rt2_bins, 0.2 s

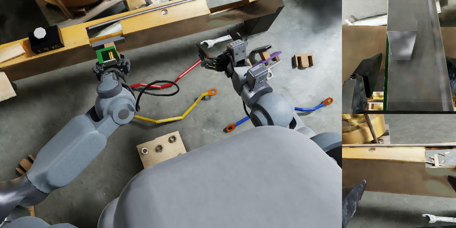R 411 -221 365, 92 11 -37, 10 -99 -4, 101. L 487 81 282, 70 -5 -71, 7 100 0, 65. Camera 101 23 1206, 16 -6 -98, -35 -94 0

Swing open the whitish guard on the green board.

0 124 116 123 132 152 115 0 127 128 130 128 127 128 76
